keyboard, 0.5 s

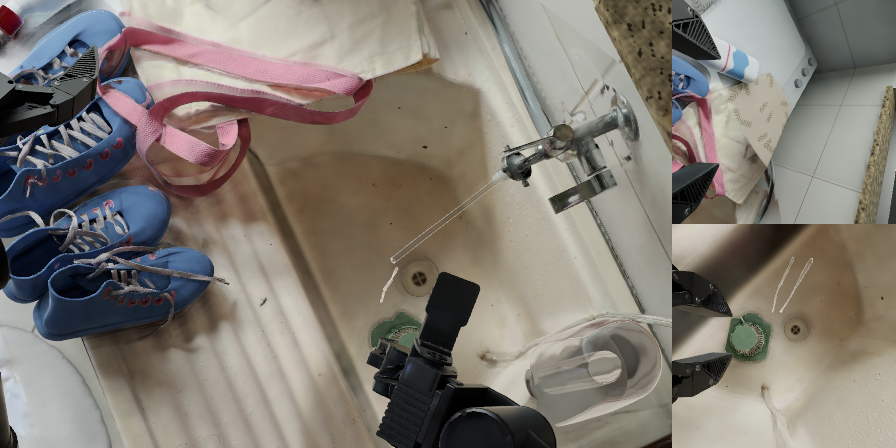R 92 1269 69, 4 97 22, 93 4 -37, 40. L -263 893 353, 35 60 72, 90 -1 -43, 103. Camera 1438, 0 98 18, 100 0 0

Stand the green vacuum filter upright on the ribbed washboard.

R> d5 f66 w7 i1 l2 z40
